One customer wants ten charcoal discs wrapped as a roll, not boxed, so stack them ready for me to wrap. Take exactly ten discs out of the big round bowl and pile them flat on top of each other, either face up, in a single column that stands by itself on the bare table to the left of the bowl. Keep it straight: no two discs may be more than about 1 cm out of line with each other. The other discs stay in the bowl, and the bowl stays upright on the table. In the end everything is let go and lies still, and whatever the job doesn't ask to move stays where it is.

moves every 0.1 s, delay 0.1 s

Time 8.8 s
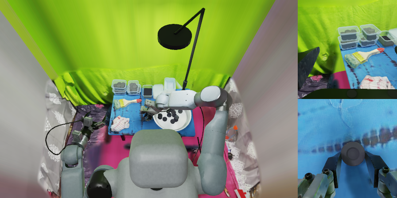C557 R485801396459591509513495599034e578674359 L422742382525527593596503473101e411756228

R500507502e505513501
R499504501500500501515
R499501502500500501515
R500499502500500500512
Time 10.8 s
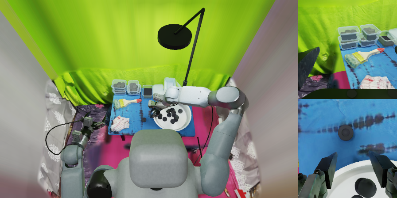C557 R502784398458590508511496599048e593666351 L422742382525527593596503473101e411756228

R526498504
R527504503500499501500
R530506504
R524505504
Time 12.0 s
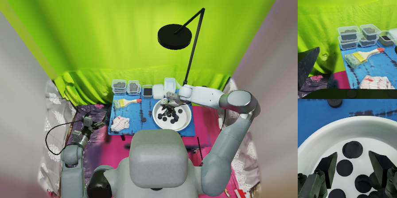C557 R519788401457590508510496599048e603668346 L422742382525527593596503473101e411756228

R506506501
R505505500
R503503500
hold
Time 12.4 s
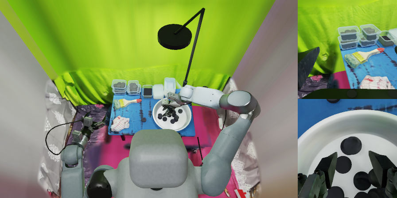C557 R520789402457590508510496599048e603669346 L422742382525527593596503473101e411756228

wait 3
R497506500
R494511500
R491515501
R490515501
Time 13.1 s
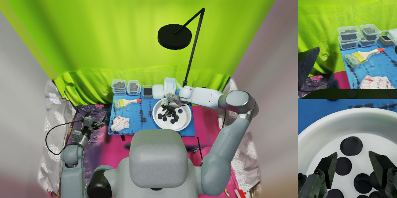C557 R519793402457590508510496599048e602671348 L422742382525527593596503473101e411756228

R492513501
R493511501
R494509502
R494508501
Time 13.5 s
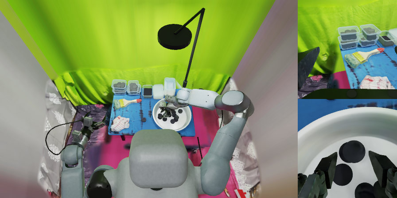C557 R516798402457590508510496599048e599674350 L422742382525527593596503473101e411756228

R497504501501500500478
R498501501501500500478
R499499501500500500484
R499499500500500500493
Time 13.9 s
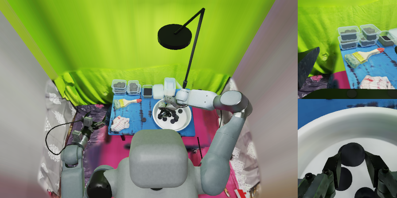C557 R516799402457590508510496599034e599675351 L422742382525527593596503473101e411756228

R499499500500500500493e503503499
R499499501500500500493
R500495500
R502491500
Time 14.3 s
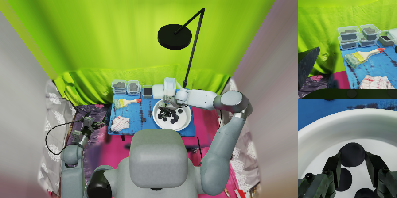C557 R515799402457590508510496599034e599674350 L422742382525527593596503473101e411756228

R502482501
R501478500
R500476500
R499476500
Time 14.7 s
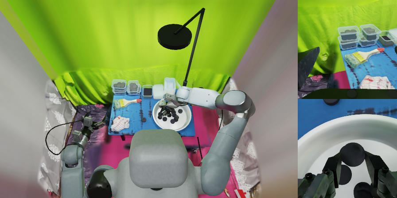C557 R516791402458590508510496599034e601671349 L422742382525527593596503473101e411756228

R499485500e507498494
R499494500e506503497
hold
hold
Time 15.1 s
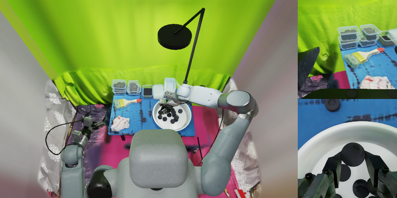C557 R516788402457590508510496599034e602670347 L422742382525527593596503473101e411756228

hold
hold
R492496498
R485492497
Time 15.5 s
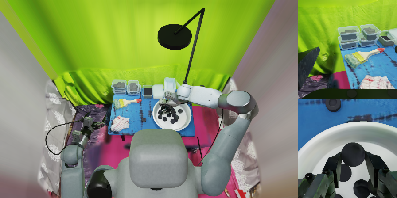C557 R515788402458590508511496599034e602670348 L422742382525527593596503473101e411756228

R472489495
R466489495
R467491494501500500490
R468498494
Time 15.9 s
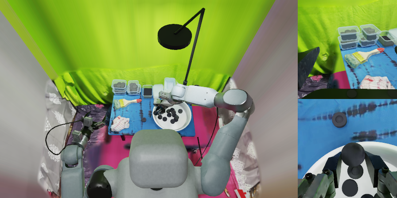C557 R504784400458590509511495599034e597669350 L422742382525527593596503473101e411756228

R466505493500501499504
R464509492
R471516493500500500490
R480520497
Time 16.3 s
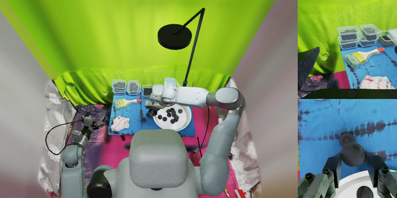C557 R491787397459591509511495599034e590671354 L422742382525527593596503473101e411756228

R486521498500501500504e481505509
R488516499e481501508
R493513500500500499490
R497511501
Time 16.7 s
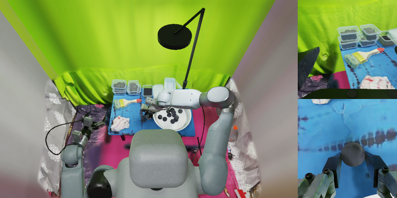C557 R486794395459591509512495599034e584673357 L422742382525527593596503473101e411756228

R498510501500501500504
R500509501
R500509501500500500490
R500508501
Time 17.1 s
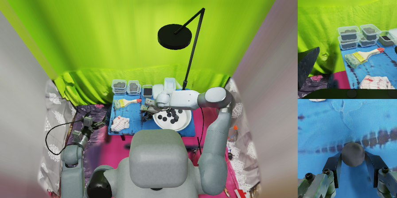C557 R485797395459591509512496599034e582675358 L422742382525527593596503473101e411756228

R500508501500500499504
R500507501e494500502
R500504502501500500515
R501501502501501500515
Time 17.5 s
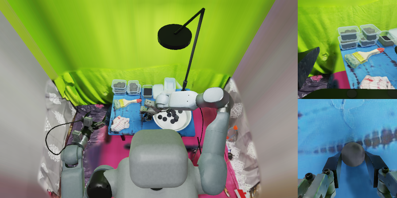C557 R485800395459591509512496599036e581676359 L422742382525527593596503473101e411756228

R501499502500501500512
hold
hold
hold
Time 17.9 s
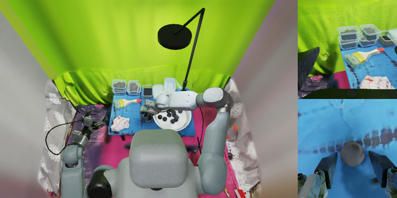C557 R485800395459591509512495599048e581676359 L422742382525527593596503473101e411756228

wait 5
R501490500
R501480500
R515468502
R529462502501498500500
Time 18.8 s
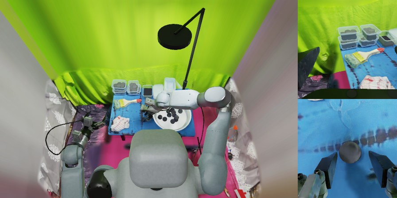C557 R487793395459591509513496599048e584672356 L422742382525527593596503473101e411756228

R539474504
R537488502
R537497500
R526498501
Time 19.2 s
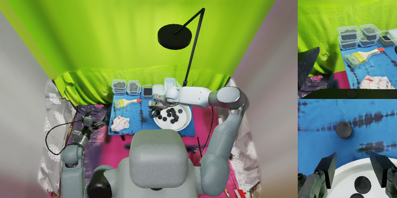C557 R503786398459591510512495599048e594666351 L422742382525527593596503473101e411756228

R525502502500499500500
R525506501
R528508502
R522506502
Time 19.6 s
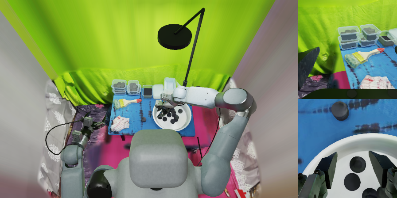C557 R513787399459591509511495599048e599665348 L422742382525527593596503473101e411756228

R517504501
R510503501
R506505501e505507499
R505507501e505509500
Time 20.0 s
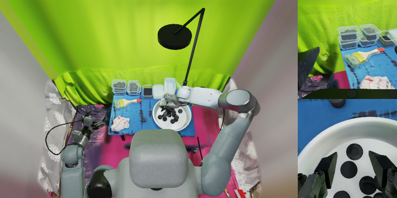C557 R517788399459591509511495599048e602666346 L422742382525527593596503473101e411756228

R505508500
R504507500500499500500
R504507500
R504508500
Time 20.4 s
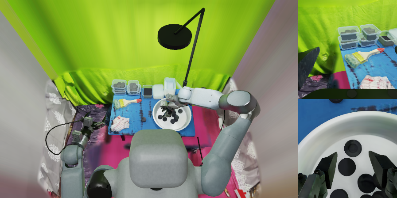C557 R519791400459591509510495599048e603668346 L422742382525527593596503473101e411756228

R504508500
R503505500
R501502499
R500501499
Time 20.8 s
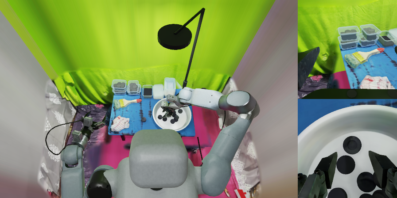C557 R520792400459591509510495599048e603670347 L422742382525527593596503473101e411756228

hold
R497506500
R494511500
R491516500
R490517501
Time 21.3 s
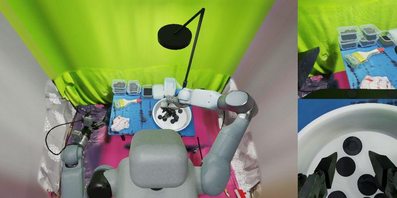C557 R518796400459591509510495599048e601671348 L422742382525527593596503473101e411756228

R492514500
R494511500
R494509501
R494509501
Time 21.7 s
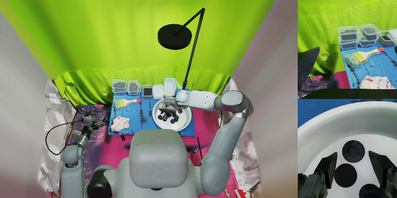C557 R516801400459591509510495599048e599674350 L422742382525527593596503473101e411756228

R496505500500500500478
R498502500500500500478e502506500
R499500500500500500484e503505499
R499500500500500501493
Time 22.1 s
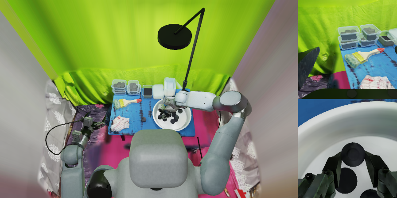C557 R515802400459591509510495599034e599676351 L422742382525527593596503473101e411756228

R499500500500499501493
R499500500500499500493
R501496500
R502491499
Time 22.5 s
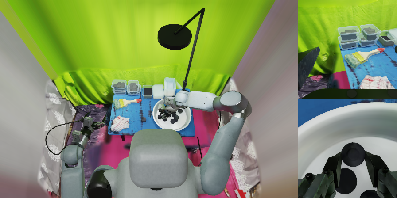C557 R515802400459591509510495599034e599676351 L422742382525527593596503473101e411756228

R502482500
R501478500
R499476500
R498476500
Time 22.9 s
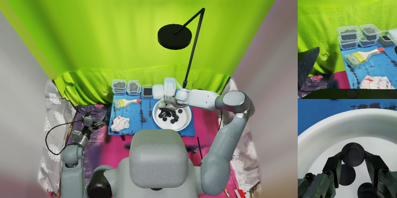C557 R516795400460591509510495599034e601672349 L422742382525527593596503473101e411756228

R498485500
R499493500e505502497
R499499498e504504499
R498500499
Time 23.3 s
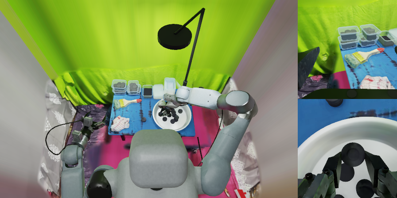C557 R516791401459591509510494599034e602670348 L422742382525527593596503473101e411756228

hold
hold
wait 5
R497492499500501500490
R493484499500502500490
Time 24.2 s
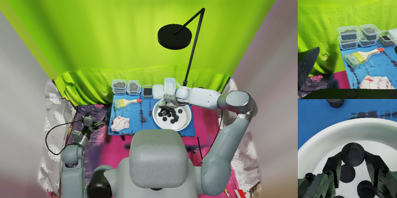C557 R516790400459591509510495599034e602670348 L422742382525527593596503473101e411756228

R480480498500503500504
R470482497500504500500
R469486495500503501490
R469496495501503500490
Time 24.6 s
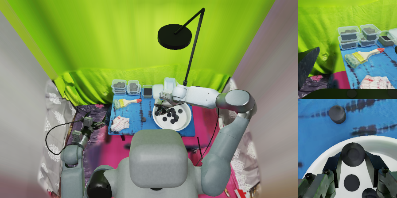C557 R506783399459591510515496599034e599669349 L422742382525527593596503473101e411756228

R467504496501504500504
R462508491499504500500
R469514493499504500490e473500514
R475517495500503500490e473498513
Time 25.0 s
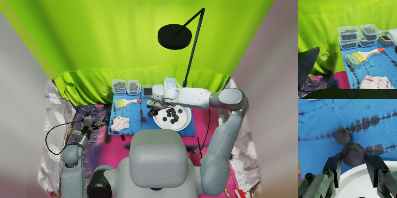C557 R492786397459590513522496597034e593670353 L422742382525527593596503473101e411756228

R485518498500502499504
R488514499500502499500
R490512499500502500490
R494506499e487494503
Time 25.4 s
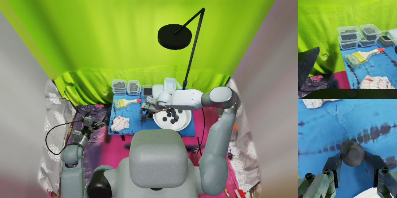C557 R486792396460591514525496597034e585671356 L422742382525527593596503473101e411756228

R498506500500501500504e487492503
R501507503
R501509502501500499490
R500509500
